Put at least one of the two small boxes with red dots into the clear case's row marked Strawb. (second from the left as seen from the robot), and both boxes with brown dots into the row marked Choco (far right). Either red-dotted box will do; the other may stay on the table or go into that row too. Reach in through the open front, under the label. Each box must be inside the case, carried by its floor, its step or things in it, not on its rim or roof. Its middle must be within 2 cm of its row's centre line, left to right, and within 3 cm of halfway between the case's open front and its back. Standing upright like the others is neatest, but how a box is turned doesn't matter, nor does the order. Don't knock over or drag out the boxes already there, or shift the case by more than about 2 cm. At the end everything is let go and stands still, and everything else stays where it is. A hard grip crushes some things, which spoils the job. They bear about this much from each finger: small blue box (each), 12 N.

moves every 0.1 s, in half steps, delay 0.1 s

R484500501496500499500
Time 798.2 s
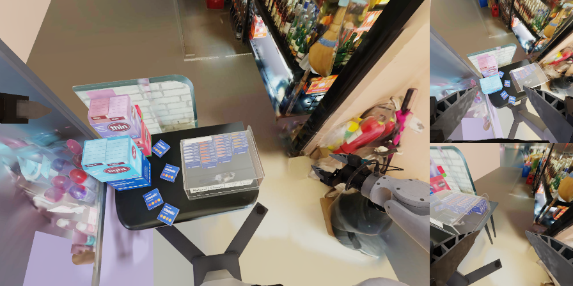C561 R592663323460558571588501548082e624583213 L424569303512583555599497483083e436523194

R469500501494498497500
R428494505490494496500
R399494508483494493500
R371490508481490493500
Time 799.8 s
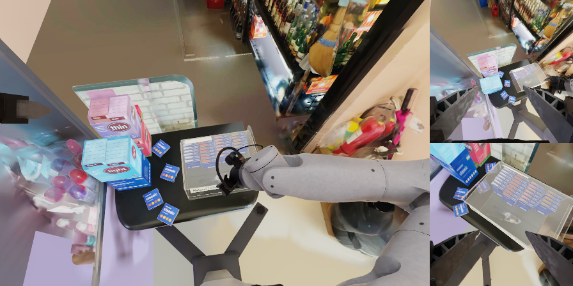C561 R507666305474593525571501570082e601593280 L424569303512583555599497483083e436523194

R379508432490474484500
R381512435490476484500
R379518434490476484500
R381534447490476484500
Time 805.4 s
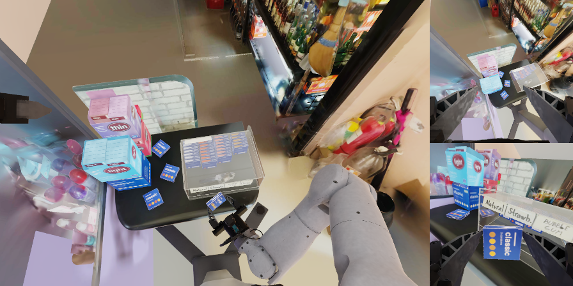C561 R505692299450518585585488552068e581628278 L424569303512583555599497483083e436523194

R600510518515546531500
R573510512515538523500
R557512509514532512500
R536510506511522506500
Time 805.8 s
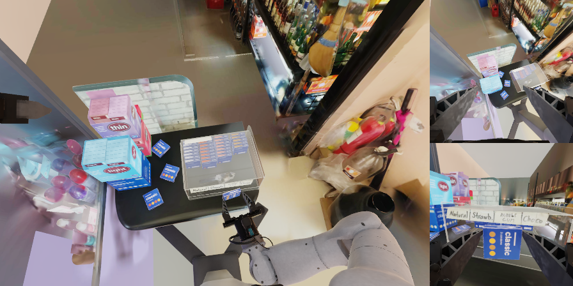C561 R519692303473498596596499527068e593640256 L424569303512583555599497483083e436523194

R520510501506514503500e497526445
R508506499504506503500
R505506497
hold
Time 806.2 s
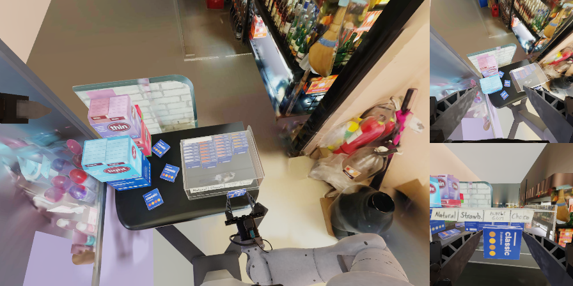C561 R522693303479495598598500521068e593644247 L424569303512583555599497483083e436523194

hold
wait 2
R497500518
R495500534500502500500
R491498555500504500500
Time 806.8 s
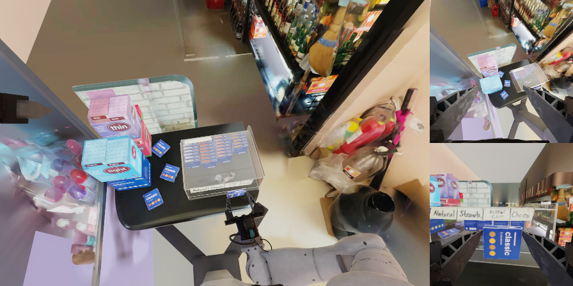C561 R522694306479495598598500521068e592644247 L424569303512583555599497483083e436523194

R488498565e489510494
R499502569502510500500e485516481
R523516560500520500500
R524518554500522500500
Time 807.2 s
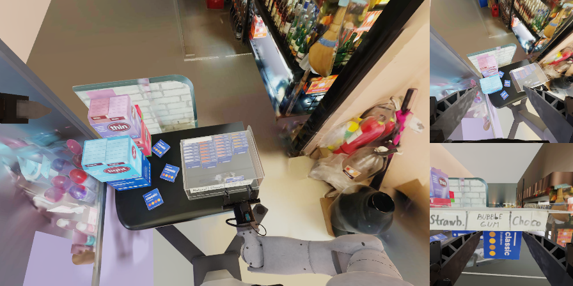C561 R522695319487495599599500513068e589647247 L424569303512583555599497483083e436523194

R524514556500524500500
R524508554502524500500e464524482
R523502548502524500500e462526474
R521510532498520502500
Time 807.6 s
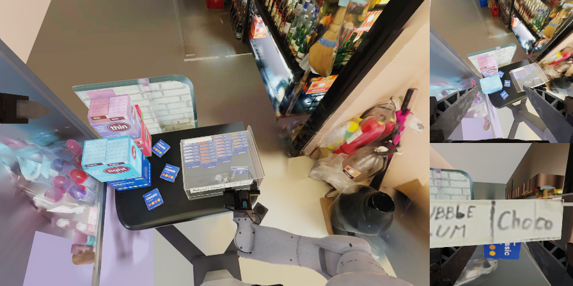C561 R528696330504494600600500496068e583650247 L424569303512583555599497483083e436523194

R510508526498512502500
R504502527500506500500
R501498531e483508491
R501498522500502500500e486510486
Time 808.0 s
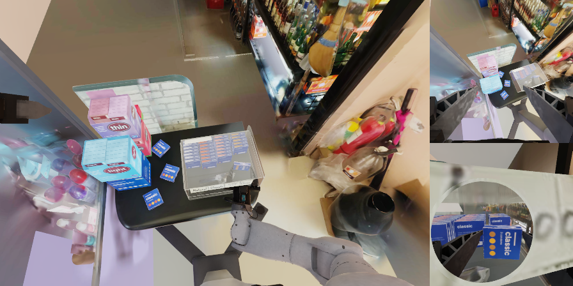C561 R529697336509494599600500491068e579652246 L424569303512583555599497483083e436523194

R505504507
R500506502
R499506504
R499502504
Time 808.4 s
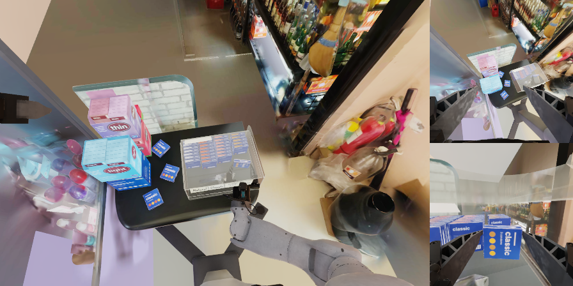C561 R529698337510495599599500490068e578653244 L424569303512583555599497483083e436523194

Re493504491
Re495504491
hold
hold
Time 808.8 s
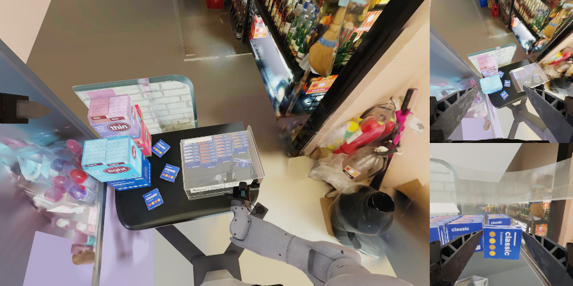C561 R529698337510495599599500490068e577653243 L424569303512583555599497483083e436523194

hold
R500500500500500498514
R500500500500500498509
hold
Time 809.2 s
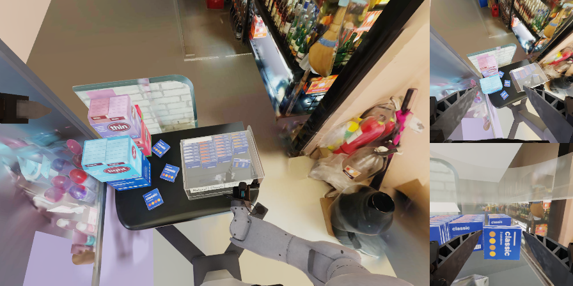C561 R529698337510495599599500490078e577653243 L424569303512583555599497483083e436523194

hold
hold
hold
hold
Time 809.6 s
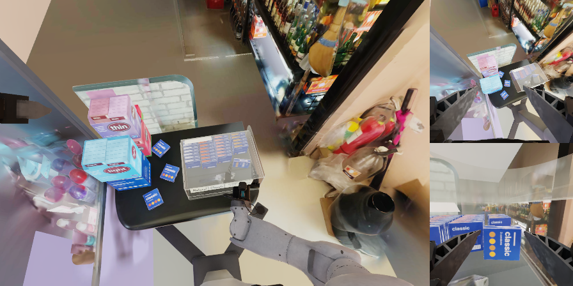C561 R529698337510495599599500490077e577653243 L424569303512583555599497483083e437523194

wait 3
R499498492 L504512501497504506500
R497498481 L510524502494508509500
R496498463 L524556504487520520500e540480529
R494500450500498502500 L530580505481528531500e554474543
R484504435498482502500 L534602503476532537500
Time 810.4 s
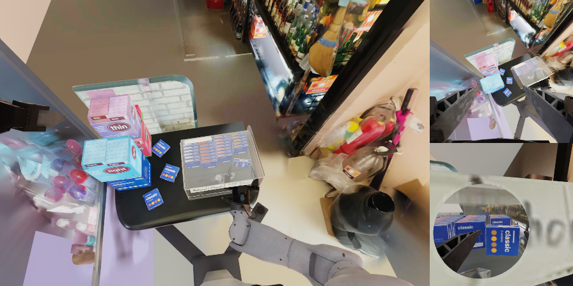C561 R528697331510494599600500490077e580653239 L427578304506588548595510471083e440521199

R475504425496468499500e552484455 L539610510478538537500
R476504409494462499500e564476455 L541616512476542535500
R481502400492464499500 L541618512477542533500e522488580
R482500410494468497500 L540620518477544529500
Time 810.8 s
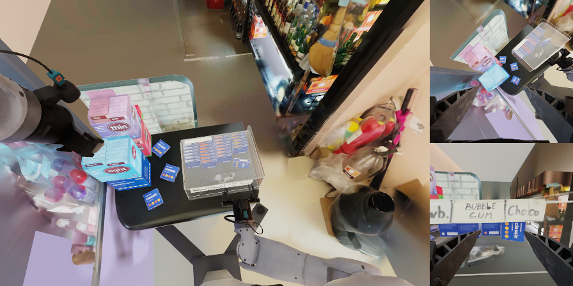C561 R522697314485497599599500515077e588650233 L434600307494594535578527443083e445518212

R487500427494474499500 L536624518478544527500
R492500450496482499500 L533626521480546521500
R497500467498490500500 L533628523479546517500
R498500486 L530630529480546513500
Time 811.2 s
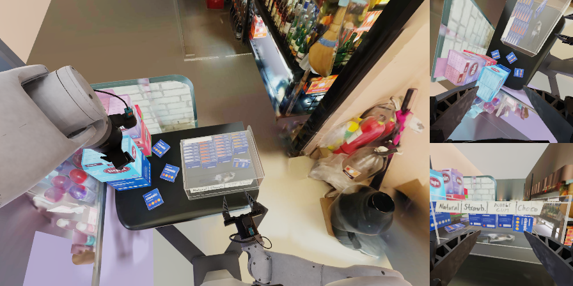C561 R519697303472500596596500528077e595646230 L441625313487596525549528418083e448520232

R499500494 L527628535482548511500
L523628536481548505500
L522630538481546503500
L520630538482546501500
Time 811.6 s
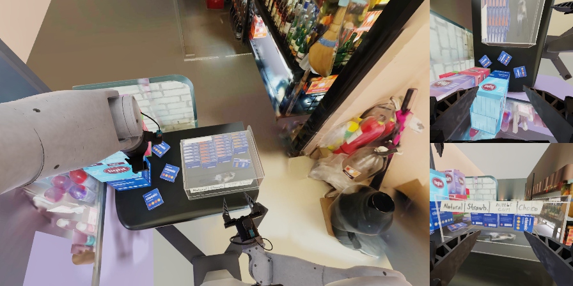C561 R519697302471500596596500529077e596645230 L445650321489598518516520403083e449530256

L522630538482548501500
L514632537484542501500
L509634534484540501500
L498634526486532500500
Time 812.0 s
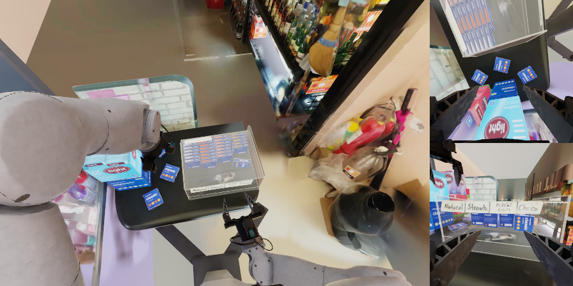C561 R519697302471500596596500529077e596645230 L449676329494599510483508402083e450549275

L491630521486524500500
L484610512490516500500
L484592510492510499500
L487562506494506499500
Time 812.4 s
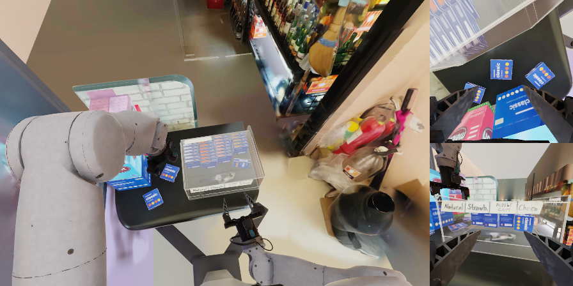C561 R519697302471500596596500529077e596645230 L447698333495600503470501405083e450568284

L489540502
L496518501
L498506500
hold
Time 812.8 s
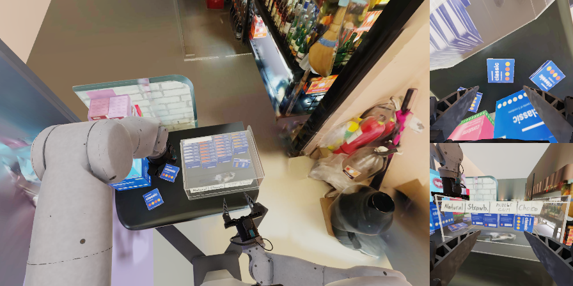C561 R519697302471500596596500529077e596645230 L446703333495600502469500405083e450575286

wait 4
L498512502
L498526502
L496542497
L496552497
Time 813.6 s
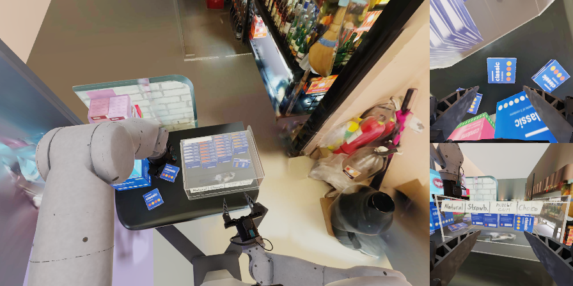C561 R519697302471500596596500529077e596645230 L445707333495600502469501405083e450579287

L498550498498502500495
L498542498498502500495
L498530498500500500495
L501524496500500500495
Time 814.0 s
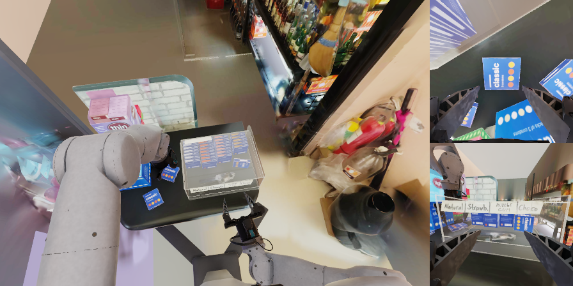C561 R519697302471500596596500529077e596645230 L445715333496600502468500405077e450586287

L500512500500500500495
L500504500500500500495
L500500500500500500495
L500502498500500502495
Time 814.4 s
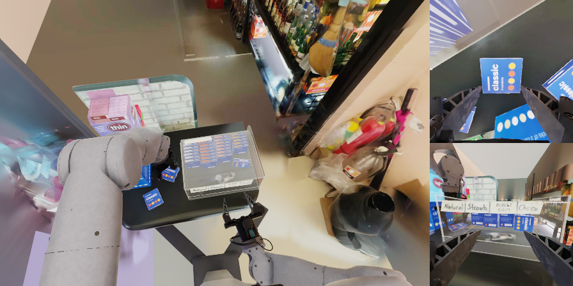C561 R519697302471500596596500529077e596645230 L445717333496600502468500405070e450588287

L500502498500500502495
L500502498500500500495
L500500498498500500495
L500500498498500500495
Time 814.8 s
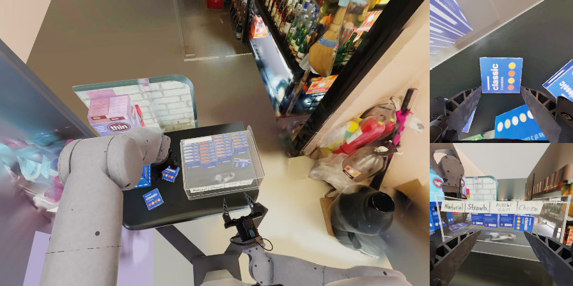C561 R519697302471500596596500529077e596645230 L445717333495600502468500405067e450588287

L500502500500500500508
hold
hold
hold
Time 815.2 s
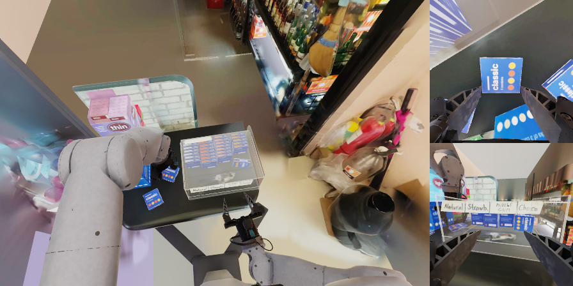C561 R519697302471500596596500529077e596645230 L445717333495600501468500405067e450587287

L501486494
L502472488
L505472456498494498500
L507478428499488494500
L512488399497484493500
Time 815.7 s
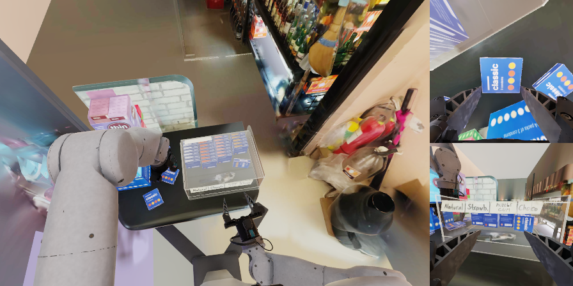C561 R519697302471500596596500529077e596645230 L446713325497600501472501404067e449580287

L517490395497480493500
L525498391497474495500
L529502391498470498500
L531504406496476497500
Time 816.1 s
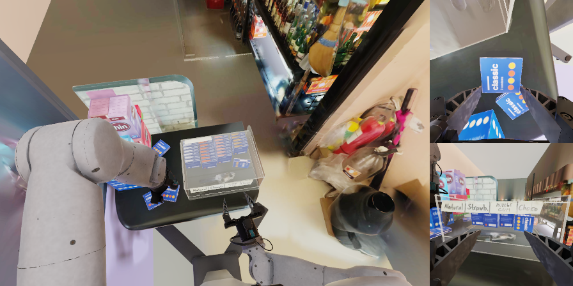C561 R519697302471500596596500529077e596645230 L449713304499600501491501400067e446572285

L526504423496480497500
L519502454500484498500
L513502470498490500500e508498501
L506500487e510498502
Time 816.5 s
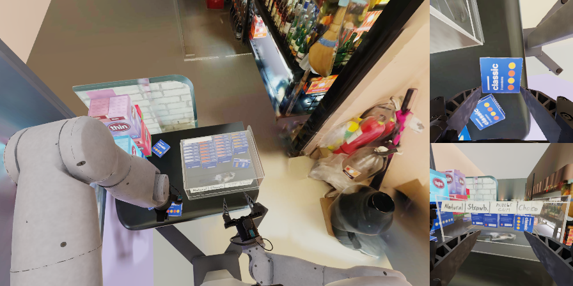C561 R519697302471500596596500529077e596645230 L453714292500600500503500400067e444571285

L503500496
hold
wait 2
L500506502
L500512502
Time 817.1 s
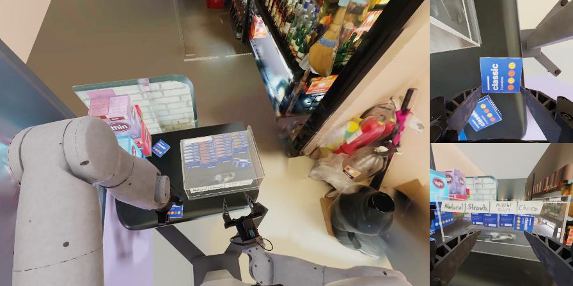C561 R519697302471500596596500529077e596645230 L454714292500600500503500400067e445572285

L500514500
L500514500
L500508502500500500514
L500504502500500500510
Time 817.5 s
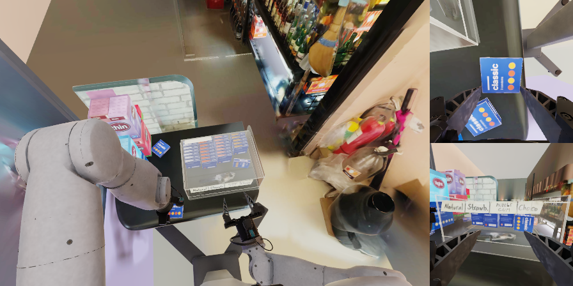C561 R519697302471500596596500529077e596645230 L454716292500600499503499400072e446574286

L500500502502502500505
hold
hold
hold
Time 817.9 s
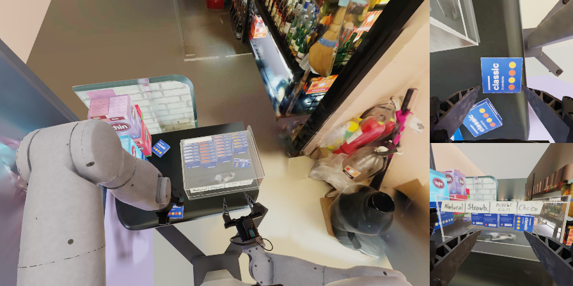C561 R519697302471500596596500529077e596645230 L454717292500600500502500400078e446573285

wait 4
R492500499497494495500 L500484500
R483502495496490489500 L500466500
R463502490489480478505 L494432501
R446504483483470469505 L488408500
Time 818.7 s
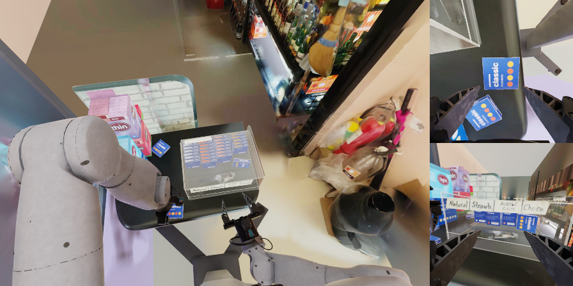C561 R515698301464508593593493537079e598643232 L453710291500600500502500400078e445566283

R434500482479464464500 L473388504
R428500481478460460500 L461380506
R426496480478460458500 L450378508504498503505
R428494483478462458500 L448378510505498505505
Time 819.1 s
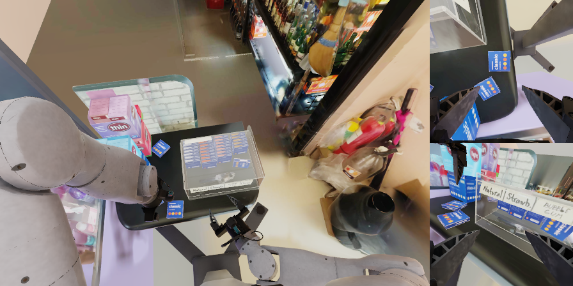C561 R501701295447538576574476563082e602639238 L446687291499600499501499400080e443547272

R424494480477466456500 L448378510503498505500
R422492480479468456500 L448378510503498505500
R414486478479470456500 L447380512505498505500
R414488480477472454500 L447380512505498505500
